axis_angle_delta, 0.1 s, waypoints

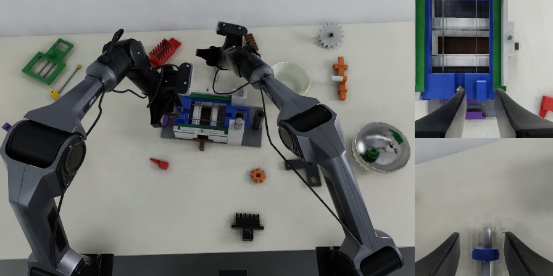R 592 -28 36, 62 24 -75, -3 -94 -33, 41. L 375 86 116, -5 -35 -94, -99 14 0, 26. Camera -17 -1 830, 40 1 -92, -2 -100 -2

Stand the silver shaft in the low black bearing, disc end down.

right position: -0.4 0.0 -0.8; rotation: -0.37 0.90 0.23 1.2; gripper: 4.0
left position: 0.0 0.0 0.0; rotation: 0.50 -0.21 0.84 0.5
